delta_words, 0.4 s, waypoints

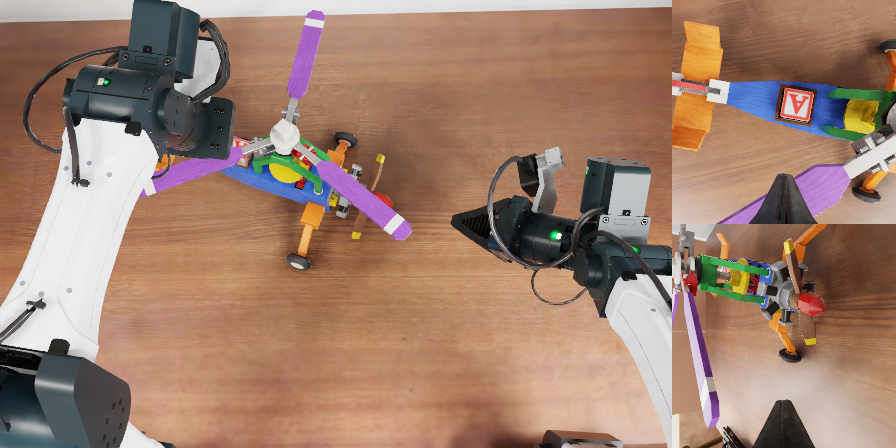R 153 731 282, -77 49 40, 54 84 1, 0. L -164 676 378, 6 91 40, 99 0 -15, 0. Camera 904, -1 93 36, 100 1 0

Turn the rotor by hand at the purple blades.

R right 0 tipaway 0 L left 1 down 37 away 11 tipaway 1 ccw 1
